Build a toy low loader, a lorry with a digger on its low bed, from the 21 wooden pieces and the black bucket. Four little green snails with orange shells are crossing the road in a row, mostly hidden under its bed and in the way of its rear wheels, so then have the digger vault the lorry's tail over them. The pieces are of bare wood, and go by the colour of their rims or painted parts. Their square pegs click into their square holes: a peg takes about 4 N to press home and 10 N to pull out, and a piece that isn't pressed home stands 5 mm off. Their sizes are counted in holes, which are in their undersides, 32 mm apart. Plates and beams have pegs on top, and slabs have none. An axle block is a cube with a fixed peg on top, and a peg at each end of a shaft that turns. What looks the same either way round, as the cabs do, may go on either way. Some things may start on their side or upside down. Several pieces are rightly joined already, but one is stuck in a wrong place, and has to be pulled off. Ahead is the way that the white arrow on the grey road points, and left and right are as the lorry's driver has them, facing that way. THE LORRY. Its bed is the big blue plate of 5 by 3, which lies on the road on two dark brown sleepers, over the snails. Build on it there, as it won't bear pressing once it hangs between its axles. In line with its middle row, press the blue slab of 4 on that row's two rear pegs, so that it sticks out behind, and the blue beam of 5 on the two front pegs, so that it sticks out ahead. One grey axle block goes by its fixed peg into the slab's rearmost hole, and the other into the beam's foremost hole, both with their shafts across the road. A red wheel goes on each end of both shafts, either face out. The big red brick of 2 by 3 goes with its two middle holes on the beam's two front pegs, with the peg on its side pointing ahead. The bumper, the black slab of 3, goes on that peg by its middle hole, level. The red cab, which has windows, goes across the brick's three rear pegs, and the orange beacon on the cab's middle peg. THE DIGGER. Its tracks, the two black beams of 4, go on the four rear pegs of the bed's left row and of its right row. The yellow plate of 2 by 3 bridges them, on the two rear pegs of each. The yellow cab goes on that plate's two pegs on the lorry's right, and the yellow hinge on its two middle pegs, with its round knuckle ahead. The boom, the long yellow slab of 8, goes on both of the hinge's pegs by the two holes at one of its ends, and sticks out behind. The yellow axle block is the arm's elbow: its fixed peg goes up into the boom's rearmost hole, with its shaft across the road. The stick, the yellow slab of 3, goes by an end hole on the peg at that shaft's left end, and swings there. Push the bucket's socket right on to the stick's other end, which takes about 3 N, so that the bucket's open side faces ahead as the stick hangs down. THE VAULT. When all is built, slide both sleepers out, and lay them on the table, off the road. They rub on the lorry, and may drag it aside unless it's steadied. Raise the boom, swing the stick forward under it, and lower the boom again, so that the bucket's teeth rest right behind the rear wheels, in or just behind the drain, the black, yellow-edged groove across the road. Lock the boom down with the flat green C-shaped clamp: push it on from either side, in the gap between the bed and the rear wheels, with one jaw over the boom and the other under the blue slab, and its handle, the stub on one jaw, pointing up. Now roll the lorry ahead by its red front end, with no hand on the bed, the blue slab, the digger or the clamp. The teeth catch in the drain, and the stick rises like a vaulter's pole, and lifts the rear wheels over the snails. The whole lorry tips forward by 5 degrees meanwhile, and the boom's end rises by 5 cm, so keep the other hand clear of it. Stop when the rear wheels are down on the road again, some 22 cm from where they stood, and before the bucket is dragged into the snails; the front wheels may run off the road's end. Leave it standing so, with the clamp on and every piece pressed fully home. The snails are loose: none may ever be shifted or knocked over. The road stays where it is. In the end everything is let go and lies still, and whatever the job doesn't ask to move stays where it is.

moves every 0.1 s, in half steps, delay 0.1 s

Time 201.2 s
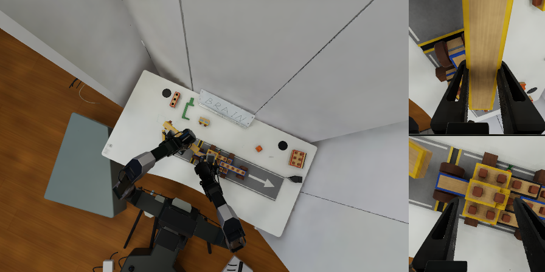C584 R505814249503580560600502492047 L480820270528595513558473577031

R506464499523470501500 L558510464
R505470497523468501500 L532512477
R505474497522468500500 L512510489
R507478496520470500500 L500508500
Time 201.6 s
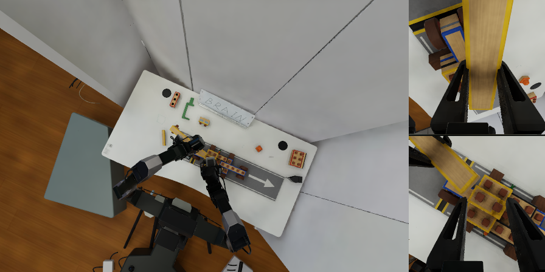C584 R505810249488570570599500516046 L487822265527596512559474576031

R505480497520468500500
R505482497522468500500
R505482497520470500500
R505486495520470500500
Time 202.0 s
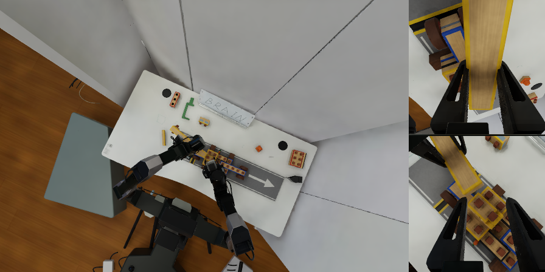C584 R505807249472560575592496539046 L488821265527596512559474576031

R505486497520468500500
R505496497520468498500
R504500499520470498500
R504508497518468498500
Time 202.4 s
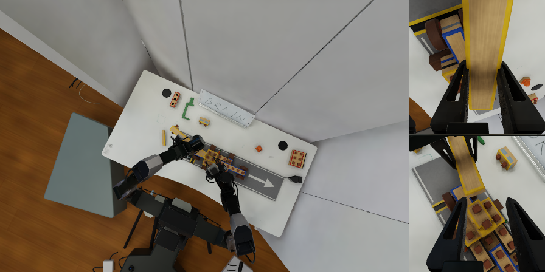C584 R505804249455549574581487558046 L487822265527596512559474577031

R504516497516468499500
R504528499516470499500
R502534500518468498500
R497534505510480498500
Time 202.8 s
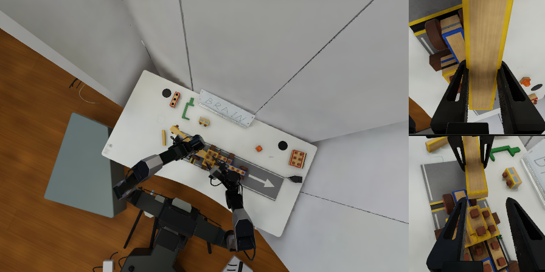C584 R505807248438539568564476573046 L487822265527596512559474577031

R494528509502492500500
R487516509
R487512509502494500500
R486508509502494500500
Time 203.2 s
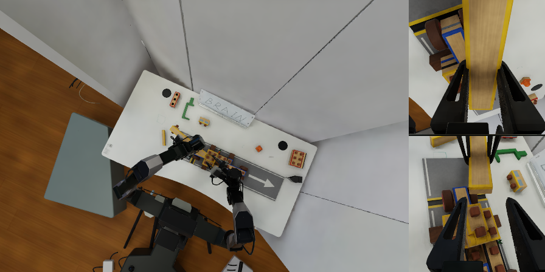C584 R504812250436540566562475575046 L487822265527596512559474577031

R486506509502494502500
R485506507502494502500
R489504504
R490502502
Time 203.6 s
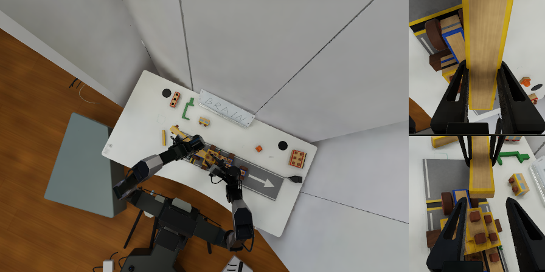C584 R503813251434539565560475576046 L487822265527596512559474577031

R494498499
R494496499
R496496499
R496496499
R496496499
R496496499
R496496499
R496496499
R496498499
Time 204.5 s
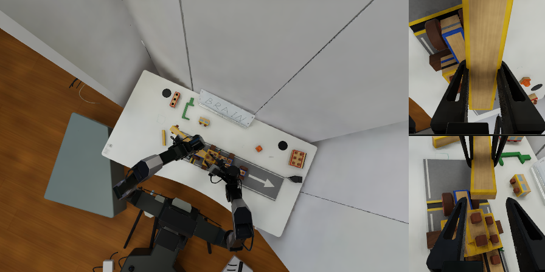C584 R502813251434539564560475576046 L487822265527596512559474577031

R498498500
hold
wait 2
R491510508502500500500
R483520516
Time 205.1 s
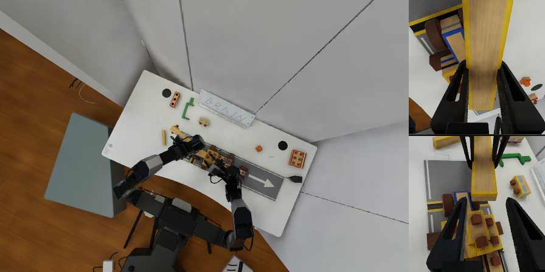C584 R501813252434538565559474576046 L487822265527596512559474577031

R481528516502500498500
R485526515
R487518515
R489512515
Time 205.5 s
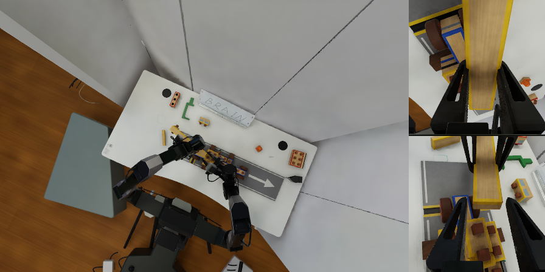C584 R498816255434538565559472576046 L487822265527596512559474577031

R488510513
R493508507
R493508506
R491508508
